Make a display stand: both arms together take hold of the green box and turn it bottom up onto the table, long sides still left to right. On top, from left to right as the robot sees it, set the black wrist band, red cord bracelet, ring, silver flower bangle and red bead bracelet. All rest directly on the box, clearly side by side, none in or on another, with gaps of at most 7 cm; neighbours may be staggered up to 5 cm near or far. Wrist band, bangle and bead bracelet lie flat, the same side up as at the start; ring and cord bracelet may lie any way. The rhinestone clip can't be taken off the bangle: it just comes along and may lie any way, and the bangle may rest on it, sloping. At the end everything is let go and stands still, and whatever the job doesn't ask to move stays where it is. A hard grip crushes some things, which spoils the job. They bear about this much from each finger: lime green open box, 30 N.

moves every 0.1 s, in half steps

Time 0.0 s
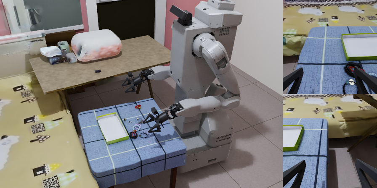C534 R467793701414541471468499595089e618776748 L508792584413540470467500595089e655776642

R472506488500500494500 L475502499503500497500
R446508472502500488500 L453506502507500492500
R408508454502500484500 L417500500510498491500
R384504443502500484500 L397492501512498491500
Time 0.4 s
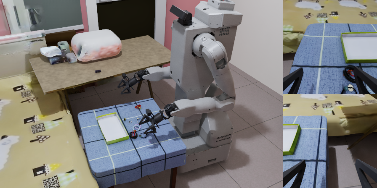C534 R459796698417548472468500595089e608781744 L501794583416546471467499594089e647780641

R376510432501498479500e339542444 L387498502512498490500
R366518424502498475500e323534436 L386508499512498485500e369530468
R362522406504498472492e316524425 L384518498511498483489e369522461
R359526390506498470492e309512412 L382526498511500481489e363516461
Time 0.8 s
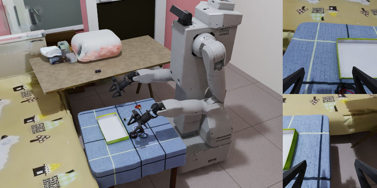C534 R441800689423558473469503595083e585786735 L480796584422556474465494593081e622786636

R374532365507496469480e319502401 L384538492508498477479e364508464
R389538343509494469484e326492393 L386548493507498475485e364500466
R416542321508492471472e339486415 L394556500506500472475e374494467
R442544307509490474481e350480433 L402560501504502472484e394490430
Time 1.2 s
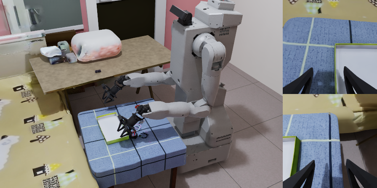C534 R428806672432568474468504595050e565786726 L462805583431569475462495592049e602786629

R464540323510490478478e376478443 L422552497502502477481e422488404
R476534353511490483490e404478448 L442544490499504480490e442484401
R485520401508494490491e434484464 L472528471495500485490
R489504449503496497500 L487516472496498492500
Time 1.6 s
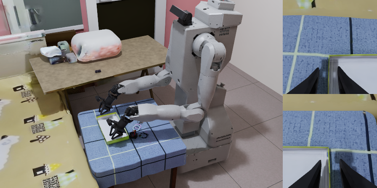C534 R424812648440576474464503593032e550783718 L450811581439575476463499593031e590784616

R495498490 L498510495
R504502495 L503512510
R506502496 L505510510
R506500496 L505508508
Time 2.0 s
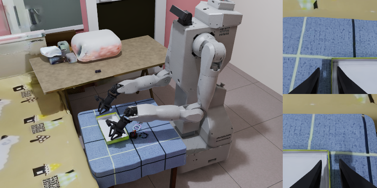C534 R424811648440576474464503593031e549783717 L450811580439576476462500593030e589783614

R506500496 L506508506
R504502495 L505506504
R503502499 L503504503
hold
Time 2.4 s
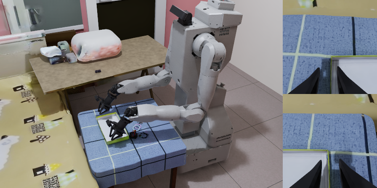C534 R424812648440576475464503593031e549783717 L450812581440576476463500593030e589783615

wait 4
R502516494 L498518506
R503534491 L495534509498498499500
R496548488501498498492 L487546502499498497493
R485552488501498498492e469494516 L481550495501500498493e486492474
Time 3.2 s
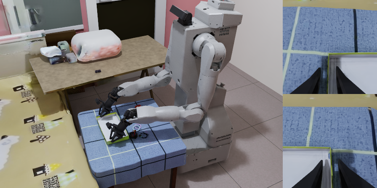C534 R425818647441576475464503593027e549783717 L450819582441577476462500593027e589783615

R485534495500500500493e469494521 L484532492500500500493e491492467
R482510504 L490510486
R487498506499500502484 L495496485499498504484
R493496502499500502485 L496496492497500501486
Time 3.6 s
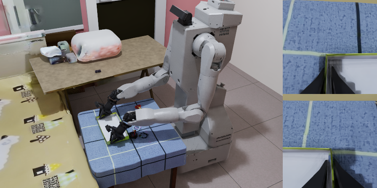C534 R423824646441577475463502593008e546782720 L449824582441577476462500593007e588783611

R496494501499500502494 L498496495498500499495
R497496497 L497496497
L494494498
R499498497 L495494496
R481462487493500514500 L479464486494500517500
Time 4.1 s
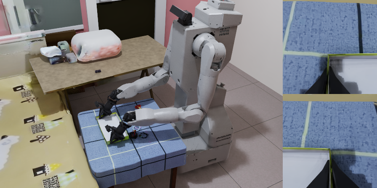C534 R423823646440576474463502593004e545782720 L448824581440576475462501593003e588782611

R465430479487500529500 L461430478488500532500
R450422469486502538500 L448420468486502540500
R443428464484502539500 L440426461484502539500e492488457
R433436461484502539500e464488493 L433438457484502539500e476486460
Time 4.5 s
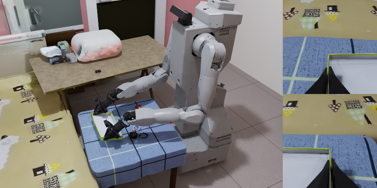C534 R414810641424558469464502593004e544782721 L439811576425558470462500593003e588782606

R432444459485500537500 L429444455485502537500
R435452457487500536500 L435458457485502535500
R436458464488502534500 L437462462488502534500
R456474476492502523500 L456476474492500523500
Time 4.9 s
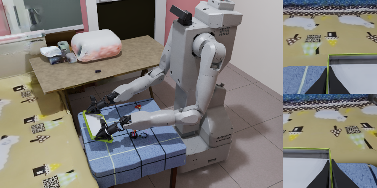C534 R401801633412532465463502593004e535778717 L425802568412533467465499594003e581778601

R461476473491502524500 L460478471489500524500
R456474469488502532500 L452474468486502533500
R455472465486502538500 L452476462485500537500
R458474468486502538500 L458478468487500536500
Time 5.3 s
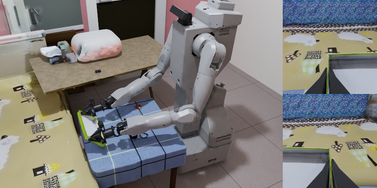C534 R393796628407507464464502593004e530775711 L417797562406508466466500594003e574775600

R471480475486502538500 L470482477486500538500
R481486481487502536500 L479490482486500538500
R496492488487502536500 L495496490487500536500
R504498495485502535500 L505498493487500536500
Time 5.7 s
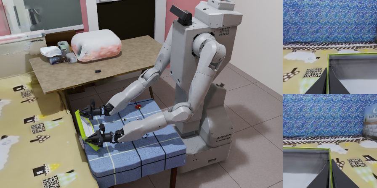C534 R391794625408482464464501593004e525770704 L414795559407483467467500594003e566772601

R503498497491502520500 L505502498493498521516
R498500495 L499504497499498504516
R498494495 L497496501500500500511
R496494499 L498496499
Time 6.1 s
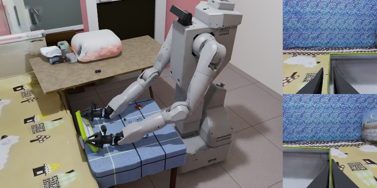C534 R391795625410473466464501593004e523768701 L415795559409473467466500594018e562771602

R498496499
hold
R499496497
L502504501505500485500
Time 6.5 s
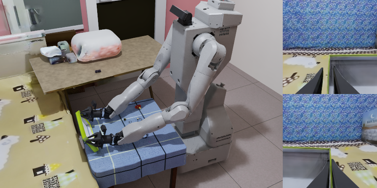C534 R391795625410474466464501593004e523768701 L414795559409475467466500594018e563771602

L506508502511500470500
L509500503513500464500
L515512495514500462500
Re492498510 L514516497514500462500
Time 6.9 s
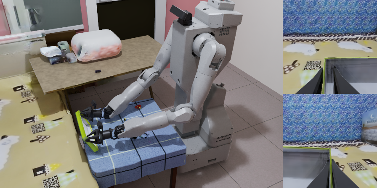C534 R391795624410474466465501594004e523768701 L414795560406502467467500594018e570774600

Re490498511 L511512498513500464500e516506497
L506506500513502464500e507502498
R497500509 L506506502513502464500
R499502508 L503506510515502465500
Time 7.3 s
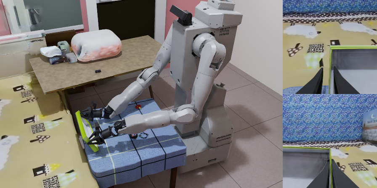C534 R391794623410474466464501593004e522768701 L416799558410527467466500594018e572774599

R501502503 L504504508515502465500
L501498503513500464500
R503502499 L499494497512500466500
L499496497512500466500
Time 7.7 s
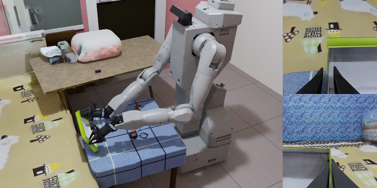C534 R391794624410474466464501593004e522768702 L418802560422556473468500595018e567771597

L499498502513500464500
L498500506513500464500
L498502506515502465500
L499502504515502465500
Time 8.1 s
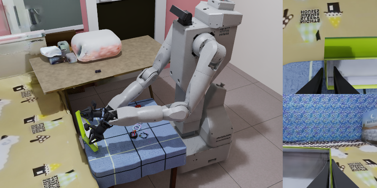C534 R391794624410474466465501594004e522768702 L419803562439577481468499595018e558766594

Re491496507 L500502500514500462500
Re491496507 L500494489506500477487e478432396
R502496490 L503490474505498487487e489454430
R502498490 L502490475501498496495e495478466
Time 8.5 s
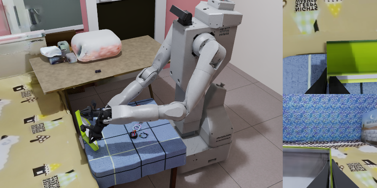C534 R391794625410473466464501593004e521768704 L419803561451586484468499595003e554757582

R502500494 L497490486
R501504504 L496498499
R500506506 L499500504
R501506504
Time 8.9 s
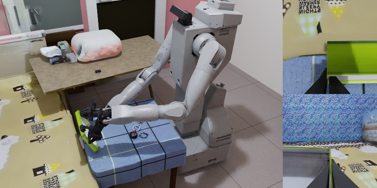C534 R391793623410473466464501593004e521767703 L419802559450585483468500595003e554756581

R499504504 L497500503
R499502504 L497498503
hold
hold
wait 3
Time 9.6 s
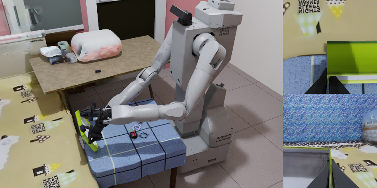C534 R391793624410473466464501593004e520767703 L419803560450585483468499595003e554756581

R500502500500500500516
R500500500500500500516
R501500498500500500511
hold
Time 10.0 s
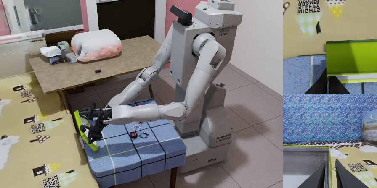C534 R391794624410473467465502594018e521768703 L419803560450585484467499595003e554756581

hold
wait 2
R508502503507500486500 L506500502496502505500
R515506505513500471500 L511498504494500511500
R521508512513500464500 L513498505495500515500
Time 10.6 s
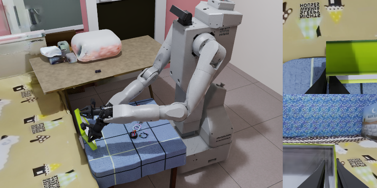C534 R392792623407486466465502594018e524771708 L419800561445582481468500595003e557758580

R525516513514500462500 L521510506497502514500e546508466
R526516511514500462500 L522508504495502513500e544502461
R526514511514500462500 L522502497493500512500
R523506508513500464500 L514492490495498515500
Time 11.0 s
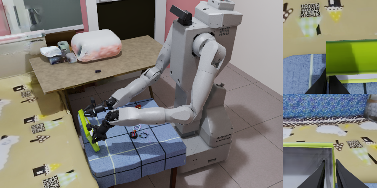C534 R397797625408516466465501594018e528775715 L423803562438576479468500595003e566760575

R519506511513500464500 L511494504494500517500
R517508512515500465500 L515502505495500515500e536504477
R515508512515502463500 L517502506495502515500e536502477
R511506506508500477500 L516506497497502508500
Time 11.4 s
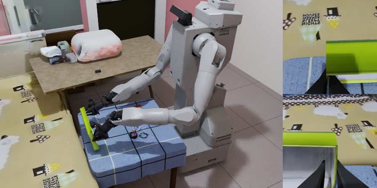C534 R400799628415542469466500594018e529775716 L425802564431568477468500595003e571761573

R510500502504500482500 L511502493497500508500
R512504502508500477500 L509502499497498508500
R512508502509502476500 L508498503497500509500
R510500497506500477500 L509500503497500509500
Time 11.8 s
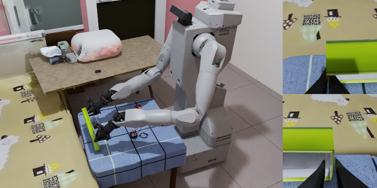C534 R403802629421555472466499594018e529775714 L427803564428565476468499595003e574763573

R510500497507500475500 L511502498494500511500
R509498499508500477500 L513502498494500511500
R501494498504502489487 L508502501496500505500
R499494496499500496487 L506506500
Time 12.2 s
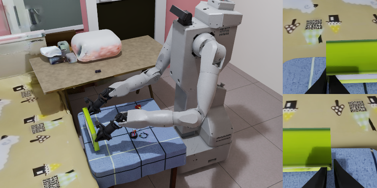C534 R405803629430567476467499594008e527773711 L428802563424559474467500594003e578764572

R499496496498500499494
hold
hold
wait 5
R513498505495500515500 L513500505495502515500
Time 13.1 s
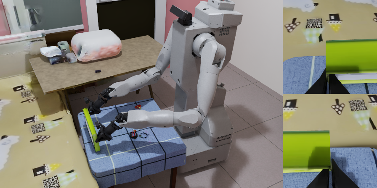C534 R404802629429566475467500594004e528774711 L428801563423557473467500594003e579764572

R528496510489500530500 L528498512489502530500
R541506515488498538500 L541504517487502536500
R552530521490498533500 L554532522488500532500
R548530521490498533500 L551532523488500532500
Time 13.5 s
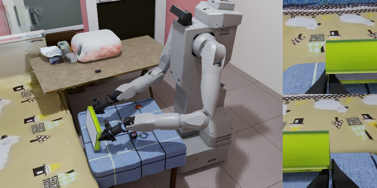C534 R411801630415543470467501594004e537779720 L434800564411533468467501594003e589767571

R541520521490500535500 L544520520488500534500
R537518520489500536500 L540514514487500536500
R536514517489500536500 L537516515487500536500
R537520515489500536500 L538522514487500536500e525526537
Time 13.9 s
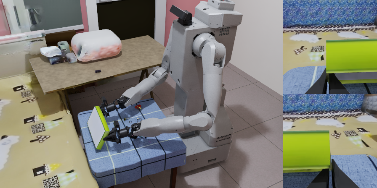C534 R417801633407515467467501594004e545782727 L441800567406504467467502594003e597771575

R537530515492500535500 L536526513487500536500e516526544
R531530513496500518500 L534538519500498506500
R527530514 L527538514512494479500
R516514510503500499512 L513512511511496483514
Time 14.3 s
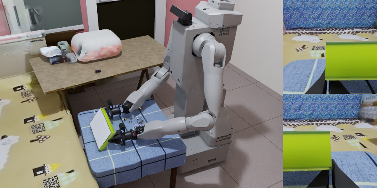C534 R423807636405504468468500595005e549784729 L447807570406502466466500594005e601774579

R506500500502498501512 L504502506504500495513
R501500498503498499509 L501500498500500500509
L501502496
L501502496
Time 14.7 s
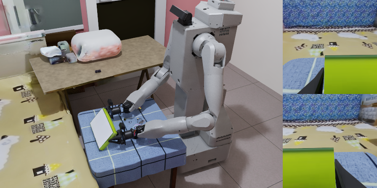C534 R423807636406503467467501595015e550784730 L447807571406503466466500594015e602774578

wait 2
R523526508505500485500 L523524506505498485500
R545548516510500472500 L546548514511498470500
R556560520512500466500 L553556517513500464500
R560576524513500464500 L558568517513500464500
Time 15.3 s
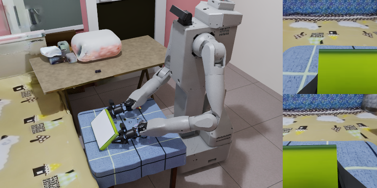C534 R430813637408521467466501594015e554785733 L453814573408522467466499594015e607773577

R548566520512500468500e541508504 L547560511512500468500
R536550519509500474500e534506500 L538546512509500474500
R536528517508502477500 L535524515508500477500e525502502
R549516507506500477500 L541510515507500479500e532500501
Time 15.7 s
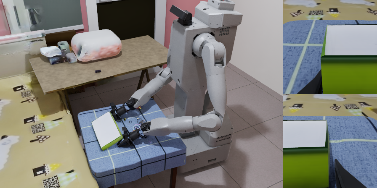C534 R437823642414541470467499594015e560786735 L462824576415543469466500594015e612773576

R548504509508500473500 L541498515509500476500
R546504514512500468500 L545502516511500470500
R537502515512502468500 L536496511512500468500
R531496507509502469500 L529490508511500470500
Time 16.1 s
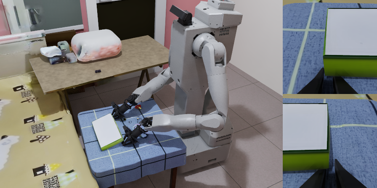C534 R445824644425561474467499594015e564786734 L470825579426562473466499594015e615772575

R536492507508500471500 L530488511509500474500
R540486506507500475500 L534484512508500477500
R547460517504506482500 L534462519504508484500
R555436524503510486500 L534446525502516488500e526486480
